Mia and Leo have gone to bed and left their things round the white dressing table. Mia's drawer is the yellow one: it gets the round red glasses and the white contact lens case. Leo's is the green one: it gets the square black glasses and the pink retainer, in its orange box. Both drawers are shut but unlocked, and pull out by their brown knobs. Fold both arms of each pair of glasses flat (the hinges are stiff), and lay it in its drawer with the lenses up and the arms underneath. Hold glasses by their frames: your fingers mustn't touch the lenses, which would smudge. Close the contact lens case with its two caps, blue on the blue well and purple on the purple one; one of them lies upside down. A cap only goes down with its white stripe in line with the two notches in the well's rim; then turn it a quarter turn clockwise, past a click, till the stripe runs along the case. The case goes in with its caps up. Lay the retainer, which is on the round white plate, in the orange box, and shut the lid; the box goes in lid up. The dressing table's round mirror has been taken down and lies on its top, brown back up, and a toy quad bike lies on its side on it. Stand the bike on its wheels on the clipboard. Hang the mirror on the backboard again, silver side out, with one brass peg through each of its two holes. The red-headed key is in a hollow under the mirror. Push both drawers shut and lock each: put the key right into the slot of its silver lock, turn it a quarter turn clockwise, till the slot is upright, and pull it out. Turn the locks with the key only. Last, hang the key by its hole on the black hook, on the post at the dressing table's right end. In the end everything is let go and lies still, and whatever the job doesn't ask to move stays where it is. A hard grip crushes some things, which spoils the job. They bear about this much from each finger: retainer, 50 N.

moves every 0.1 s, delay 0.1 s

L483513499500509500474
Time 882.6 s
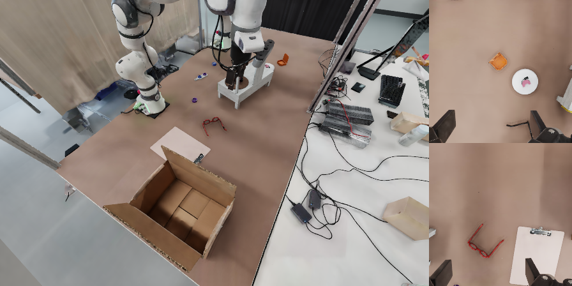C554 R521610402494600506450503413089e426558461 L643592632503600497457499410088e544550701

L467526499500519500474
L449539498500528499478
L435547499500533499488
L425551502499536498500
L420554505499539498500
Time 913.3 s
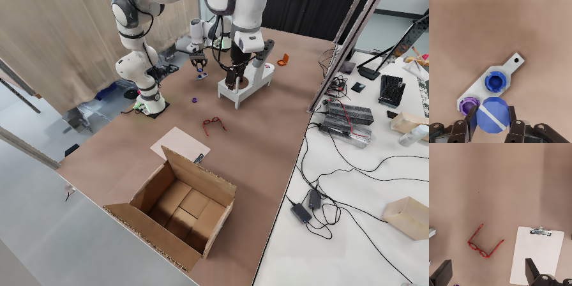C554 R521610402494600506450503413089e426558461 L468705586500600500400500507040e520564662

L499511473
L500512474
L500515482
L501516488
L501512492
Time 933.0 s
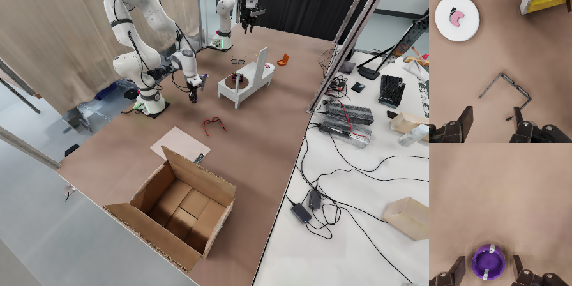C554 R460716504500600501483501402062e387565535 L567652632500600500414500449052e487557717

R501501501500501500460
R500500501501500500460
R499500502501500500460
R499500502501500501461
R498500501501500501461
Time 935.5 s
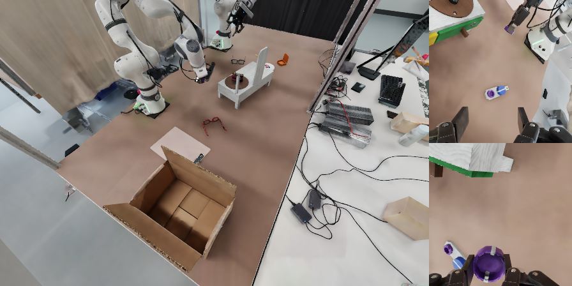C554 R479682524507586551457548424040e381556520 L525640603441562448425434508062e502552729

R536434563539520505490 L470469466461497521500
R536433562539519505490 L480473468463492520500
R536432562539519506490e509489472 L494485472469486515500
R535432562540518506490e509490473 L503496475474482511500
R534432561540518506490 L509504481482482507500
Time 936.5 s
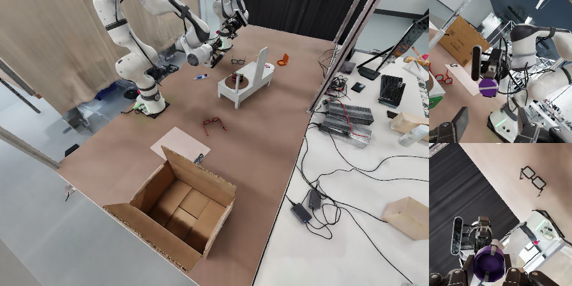C554 R509639562544515588439577518040e390549505 L519635587452503412438429532062e515548722

R509470528517504503490 L497492496497501501500
R502480519511501502490 L496492497497502501500
R498486513506499501490 L497494497
R497488510505499501490 L499496497
R495489510504498501490 L500498497
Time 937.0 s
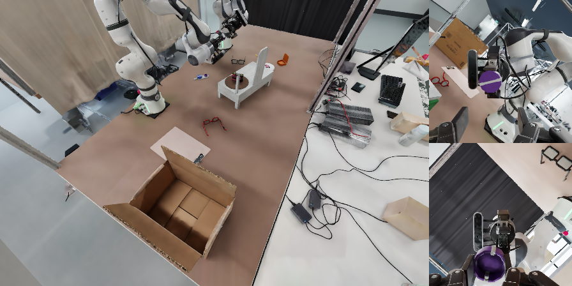C554 R514632568550503586439572534040e393549502 L518633587451500413439429534062e515548722

R495489510504498500490 L501499497
R495491509503498501490 L502500498
R496494506 L502500499
R497496503
R498498500
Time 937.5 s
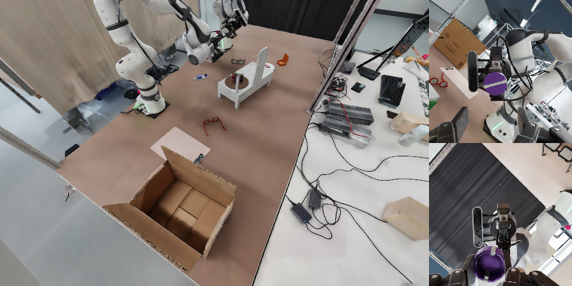C554 R513630571549500587438570535040e393549502 L518633586451500413439429535062e515548721

R499498498
R499499498
R499499498
R499499498
R499500498
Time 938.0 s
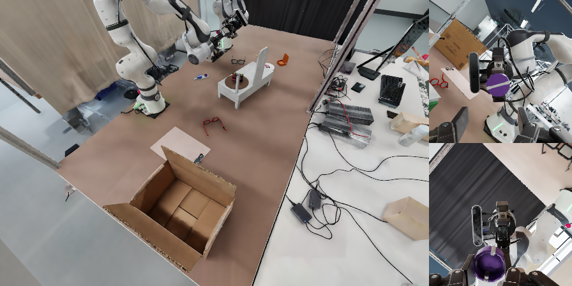C554 R513629571549500587438570535040e392549502 L518633586451500413439429535062e515548721

R499501498
R499502498
R499502498
R499502498
R499502499
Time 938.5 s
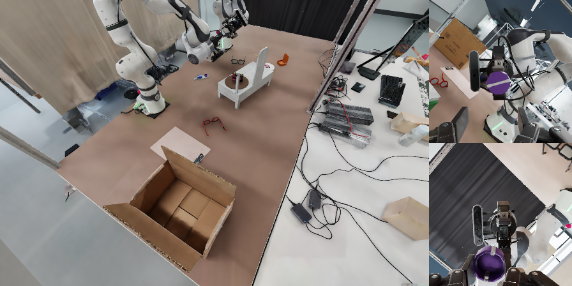C554 R513629571549500587438570535040e392549503 L518633586451500413439429535062e515548721

hold
hold
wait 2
L497495486
L494490471
L492489461
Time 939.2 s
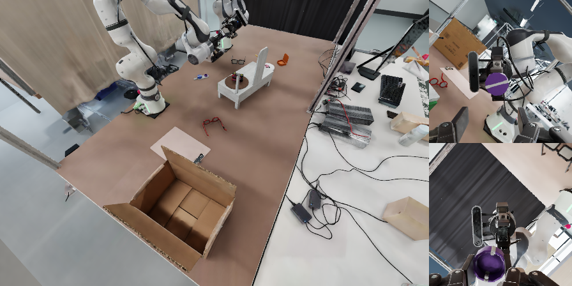C554 R513630570549500587438570535040e392549503 L517632585450500413439430536062e515548720

L492491455
L492497459503498502500
L492502465503497502500
L491505470503497502500
L490506473503498501500
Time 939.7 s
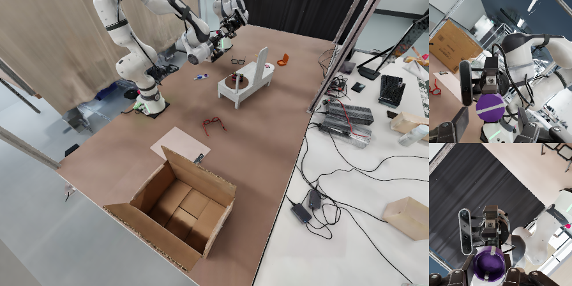C554 R513629570549500587438570535040e392549503 L514628575449498414439430537062e518547714

L493506480502498500500
L496505485
L499505490502497500500
L500505493502497499500
L499505494502497499500
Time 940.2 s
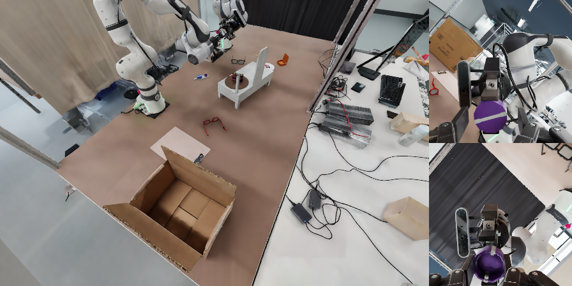C554 R513629570549500587438570535040e392549503 L512628569449499414440429537062e520547710

L499504495
L498503496501498499460
L499503497500499500460
L501502498500500500460
L502501499500500500460
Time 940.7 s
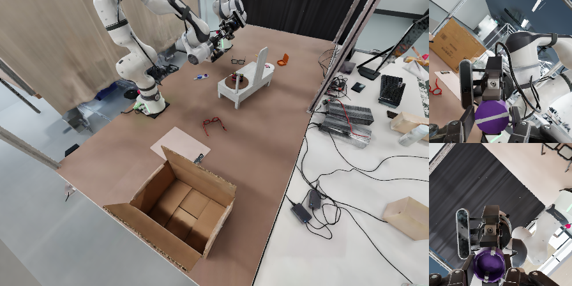C554 R513629570549500587438570535040e392549503 L511629568451500413439429534044e520547710

L502500499500500500460
L502500500500500500461
L502500500500500500461
hold
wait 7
R500500501500500500523
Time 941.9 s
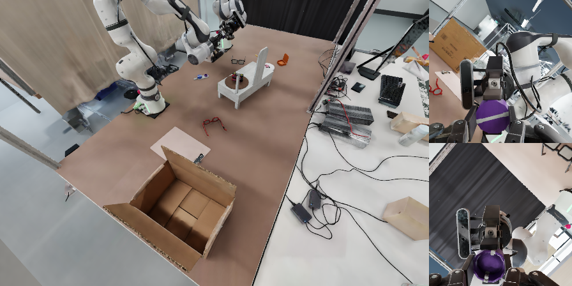C554 R513630570549500587438570535040e392549503 L512629568451500413439429534040e520547709

R500500501500500500523
R500500501500500500523
R500500500500500500516
R501500499500500500507 L495500501
R502500499 L494499501
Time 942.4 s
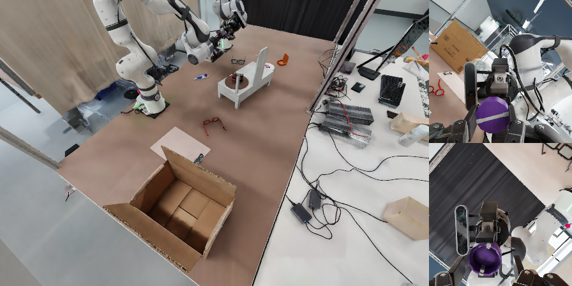C554 R512629571549500587438570535063e391549503 L513629568452500412439429534040e521547709

R502500499 L494498501
R502500499 L494498501
R502500499 L495498501
R502500499 L497498501
R502500499 L499498501
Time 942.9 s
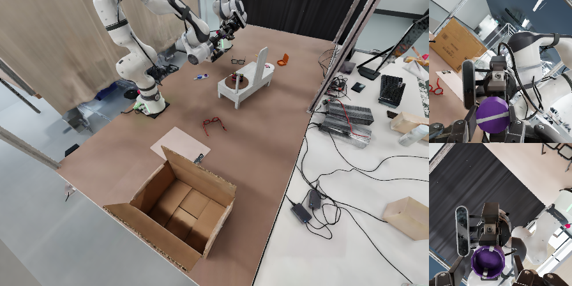C554 R512629571549500587438570535063e391549503 L512630568451500413439429534040e520547709

R501501498 L500498501
R501501499 L500498501
L500498501
hold
hold
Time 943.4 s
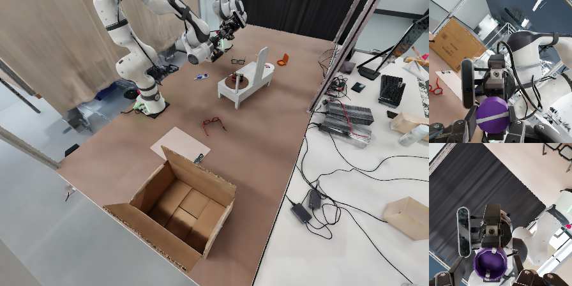C554 R513629570549500587438570535063e392549503 L512629568451500413439429534040e520547709

hold
hold
hold
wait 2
R493503478487495501500 L505501510
R486504456475490503500 L510501519
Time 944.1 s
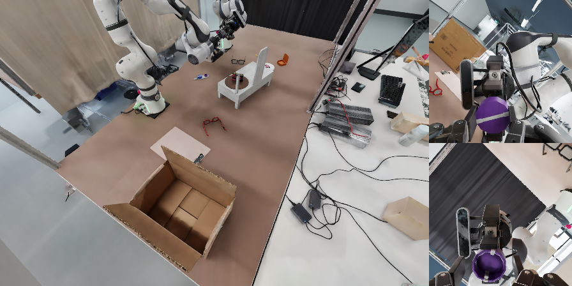C554 R512630570548501588438571534063e391549503 L512629568451500413438429535040e520547710

R481502430462487504500 L514500525
R478497415455486504500 L516499528
R473495411451485504500 L501508524503505499490
R470494411449485504500 L485518520506511497490
R469496412449485505500 L469530518511517494490
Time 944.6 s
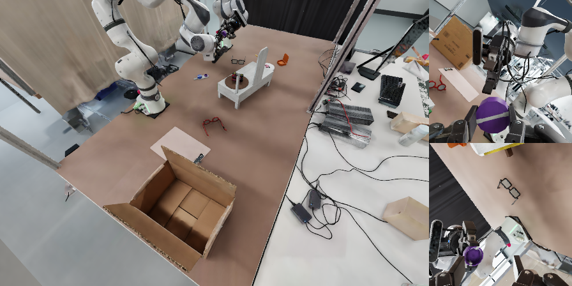C554 R505634544527546584433572483063e381552510 L514631575449503414438429534040e518547713

R470496412449485505500e480513523 L461540517514521492490
R472496412450484504500e487511520 L455553522518526488490
R473495412451484504500 L453564524521529485490
R476494418455485504500 L458571528523532481490
R477493424458485503500 L463574530523534478490
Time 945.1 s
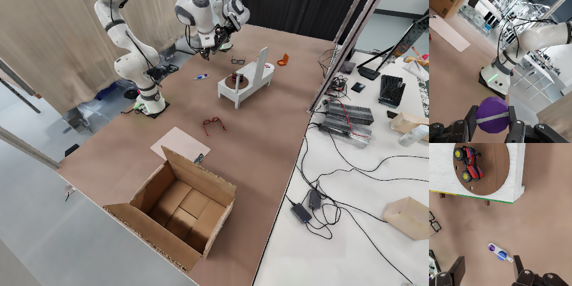C554 R493636509507591541439536429063e375556518 L497648587427528438439431540040e519547711

R481494439465487502500 L473575530522535475490
R484494451470488502500 L481574529520536473490
R490494470481492500500 L492571524516536470490
R496493484489495499500 L500568518513537469490
R499494492494497498500 L506562507508537468490
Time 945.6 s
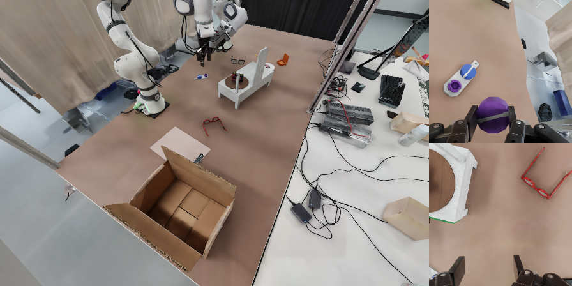C554 R487636489498600504449503414063e374559524 L490675603428568487436444553040e523548698

R500495495497497498500 L510558498505537468490
R500496496497498498500 L509553484500537470490
R501496497498498498500 L507549474496537471490
R501496498498498498500e496502501 L499545462491538474490
R501497498 L494541455489538476490
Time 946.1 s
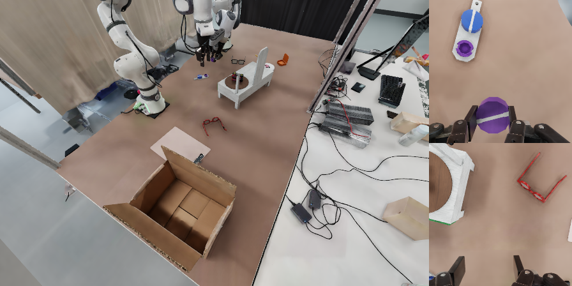C554 R486635488499600501450501413063e373560525 L496693602468594514449471581040e527552683

L487536454488534480490
L483532455488531484490
L483527462490525489490
L485523469492521492490
L493519480496513495490
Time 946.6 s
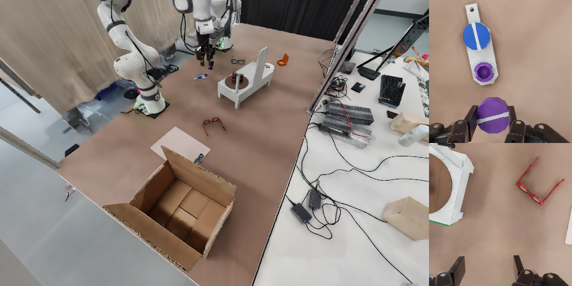C554 R486634487500600500451500413063e373561526 L490700589496600504481495598040e525558671

R500502501 L499516488499507497490
R499502501 L504514493500503499490
R499501501 L506512496
L505512498
L505512499
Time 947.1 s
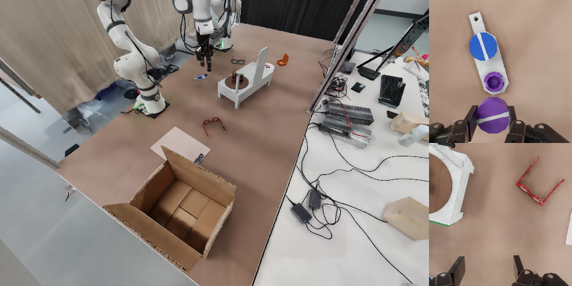C554 R486634487500600500452500412063e372561526 L487702584499600499490501599040e524560667

L503511499
L501508499
L499505499
L499501499
hold
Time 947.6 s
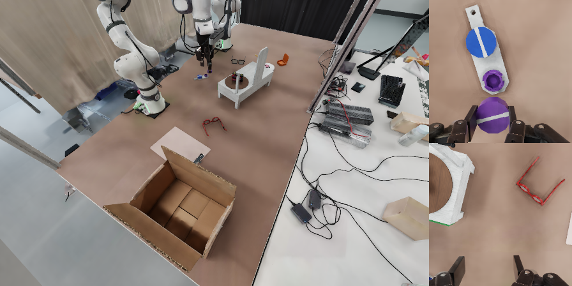C554 R486634487500600500452500412063e372560525 L488706584500600500491500600040e524562665

L501498500
L501498501
L501498501
L501498501
L501498501
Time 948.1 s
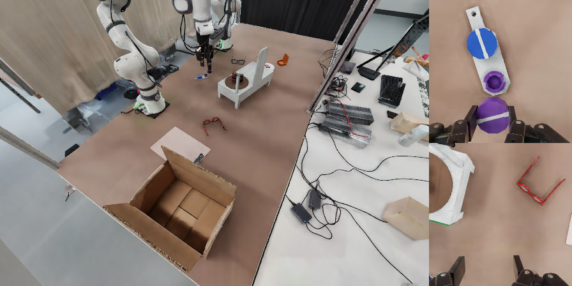C554 R486635487500600500452500412063e372560525 L488706583500600500492500600040e524562665

L501498502
L501498502
L501498501
L489501500
L477505498500498499490
L474507497
L475510497
L484515497501497500490
L492519496501497500490
L498517496501497500490
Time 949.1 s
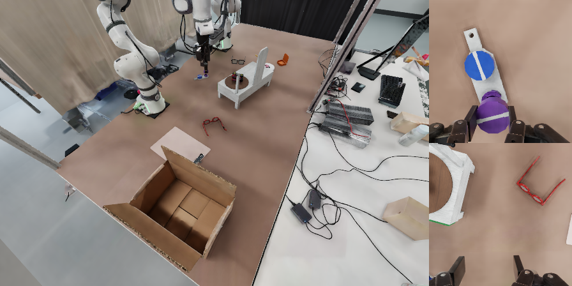C554 R486635487500600500452500412063e372560525 L480706584500600500492500600040e521563664

L499513495
L497509495
L496506495
L496505496
L496506497
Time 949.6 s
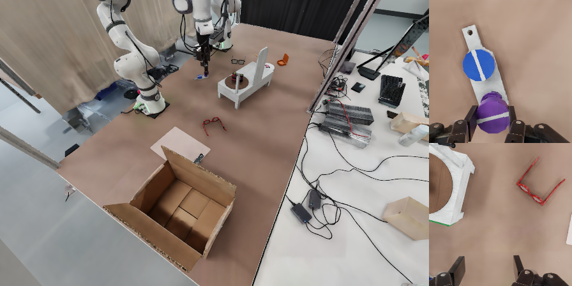C554 R486634487500600500451500413063e372560525 L481709583500600501491499600040e521564662

L496506498
L497505498
L498503499
hold
hold
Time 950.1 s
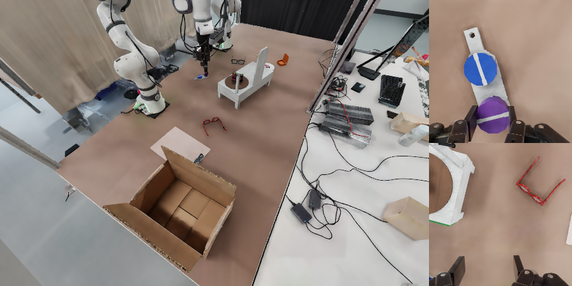C554 R486634487500600500451500413063e372560525 L480710583500600500489500599040e521566660

L501498500
L501498500
L501498501
L501499501
L501499501
L501499501
L501499501
L501499501
L501500501
L502501502
L502503502
L501504502
L501506502
L500507502
L500509502
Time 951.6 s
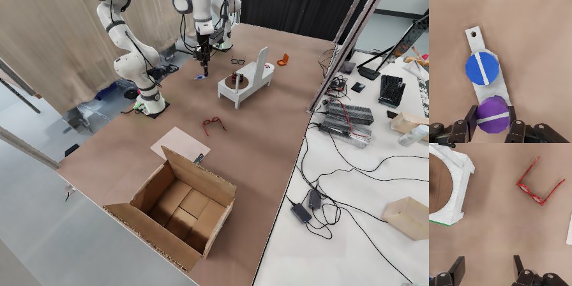C554 R486634487500600500451500413063e372560525 L480711582500600500490500599040e521566660

L499510502
L499510502
L498510502
L498509501
L498509502
L498509502
L498509502
L498509502
L498509502
L498509502
L498509502
L498509502
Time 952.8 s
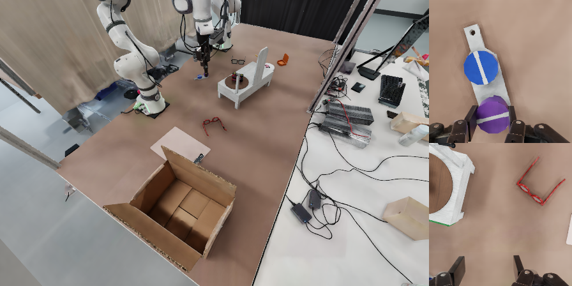C554 R486634487500600500451500413063e372560525 L480711582500600500490500599040e521566659

L498509502
L498509502
L498509502
L498509502
L498504502
L498498502
L498493502
L497488502
L497491502
L498495503
L498496503
L498496503
L498496503
L498496503
L498496503
L498496503
L499496503
L500497503
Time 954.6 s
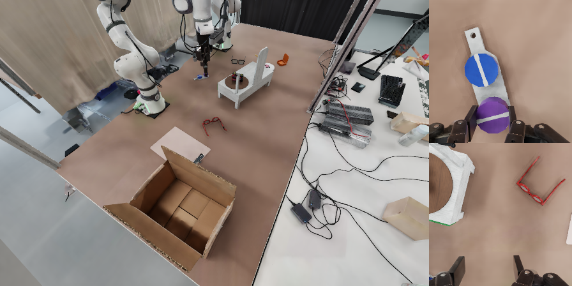C554 R486634488500600500451500413063e372560525 L479711582500600499490501599040e521566660

L502497503
L503498503
L503499503
L502500502
hold
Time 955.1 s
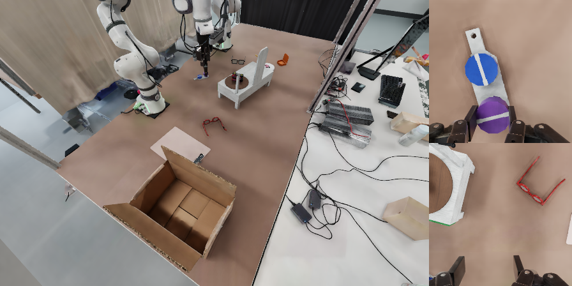C554 R486634488500600500451500413063e372560525 L480710582500600500489500599040e521566660

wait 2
L500501500
L500502499
L500504499
L500505499
L500507499
L500508498
L499509498
L499510497
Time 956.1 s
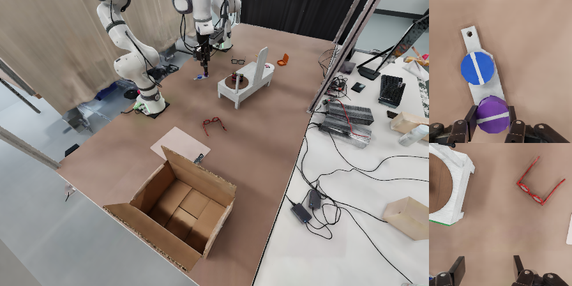C554 R486634488500600500451500413063e372560525 L480711584500600501489499599040e521566660

L499511496
L499512495
L499512495
L499511494
L499511494
L499511494
L499511494
L499511494
L499511494
L499511494
L499511495
L499511495
L499511495
L499511495
L499511495
L499504495
L499498495
L499492495
L499486495
L515481497
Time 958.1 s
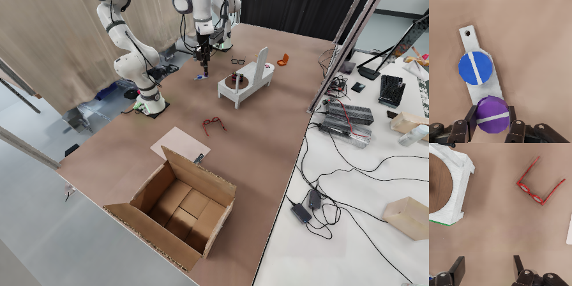C554 R486634488500600500451500413063e372560525 L480711584500600501489499599040e522565660

L532477499
L530479502
L522484505
L509488507
L500491508
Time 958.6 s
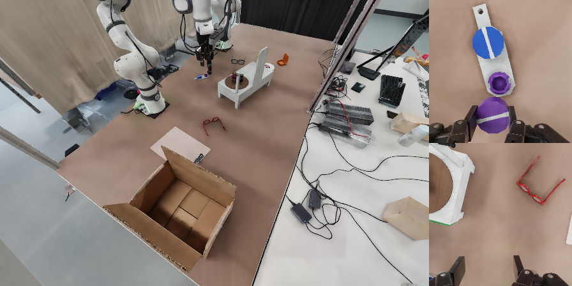C554 R486634488500600500451500413063e372560525 L488707582500600499488501599040e524563663

L497492507
L498492506
L500492504
L502494502
L502497501
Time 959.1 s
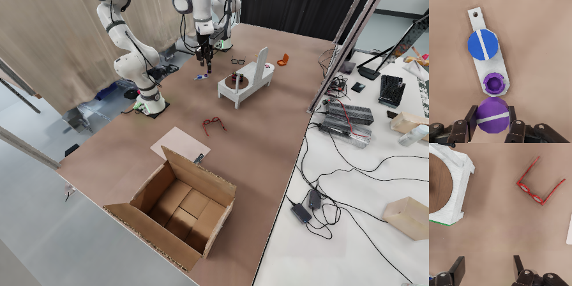C554 R486634488500600500451500413063e372560525 L487706583500600500489500599040e524562664

L502499501
hold
hold
L499502499
L499501498
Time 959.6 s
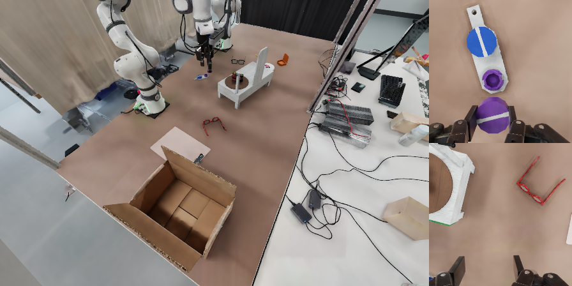C554 R486634488500600500451500413063e372560525 L488705584500600500489500599040e524562665

L499501498
L499501498
L499501498
L499501498
L499501498
L487505496
L475508494
L473510493500501500490
L474513493
L483516493
L491518493
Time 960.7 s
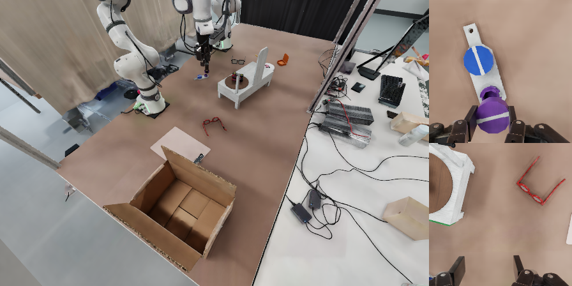C554 R486634488500600500451500413063e372560525 L482706584499600501491499600040e523563664

L497515492
L500511492
L500507491
L500505492498498498490
L500504492498498498490
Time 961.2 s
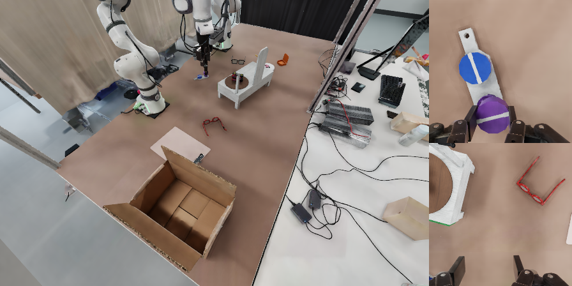C554 R486634487500600500451500413063e372560525 L480709584499600502492498600040e523565661

L500505493
L499505494
L499504496
L499503497
L500501498
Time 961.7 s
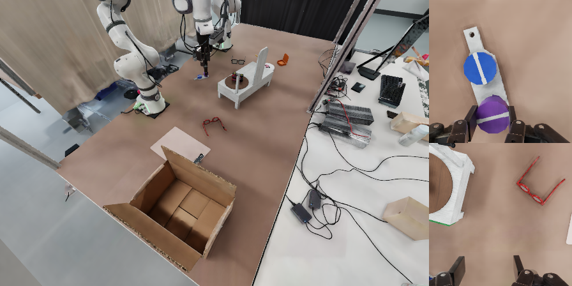C554 R486634487500600500451500413063e372560525 L480710582500600501490499600040e522566660

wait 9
L500500502
L500501502
L500503502
L500505502
L500506502
L500508502
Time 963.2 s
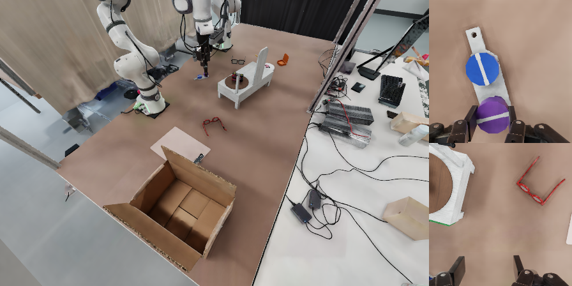C554 R486634487500600500451500413063e372560525 L480710582500600500490500600040e522566659

L500509502
L500509502
L500509502
L499509502
L500508502
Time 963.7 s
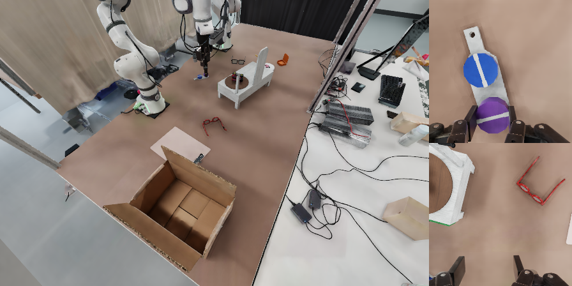C554 R486634487500600500451500413063e372560525 L480712582500600500490500600040e522567659

L500506501
L500505501
L500503501
L499503501
L499502501
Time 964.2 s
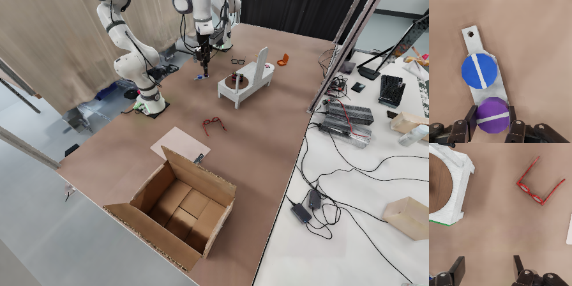C554 R486634487500600500451500413063e372560525 L480713582500600500490500600040e522568658

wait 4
L500502500
L501505499
L501508499
L501510499
L500510500
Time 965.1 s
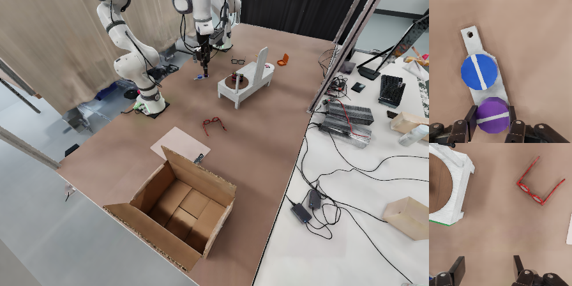C554 R486634487500600500451500413063e372560525 L480714582500600500490500600040e521568658

L500510500
L501510500501513500490
L501510500501525501490
L500510501501535501490
L500510501502540501490
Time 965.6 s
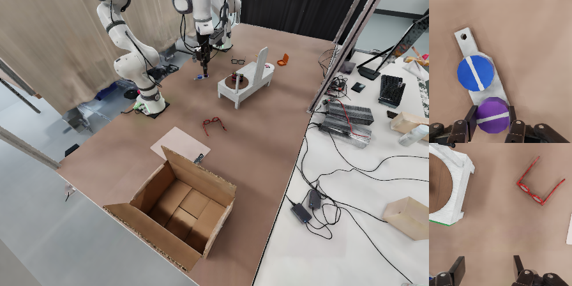C554 R486634487500600500451500413063e372560525 L480714582502600499503501600040e522568658

L501510501502542502490
L501510501503543502490
L501510502503543502490
L501510502504543501490
L501510503504544501490
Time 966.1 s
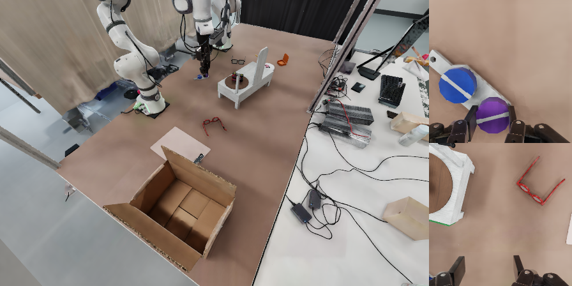C554 R486634487500600500451500413063e372560525 L480714582501600497548502588040e525569657

L501510503504544500490
L501510503504544500490
L501510503504543500490
L501510502504543501490
L502510502504543501490
